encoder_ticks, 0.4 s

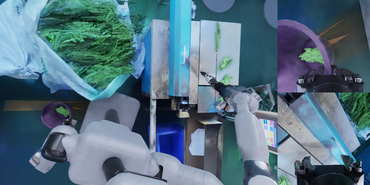R joints -81 -48 17 97 -22 34 6, 509 -402 908, 42 22 -88, 24 91 34, 79. L joints 102 -75 -13 -51 -10 6 -19, -173 372 235, 6 30 -95, -19 -93 -30, 17. Camera 278 97 1717, 1 -18 -98, 33 -93 18
1129,1506,2239,3146,1796,2440,2111,79,3211,1193,1895,1466,1929,2120,1835,17

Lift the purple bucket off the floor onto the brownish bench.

1129,1506,2239,3146,1796,2440,2111,80,3373,1286,1847,1213,1897,2209,1834,0
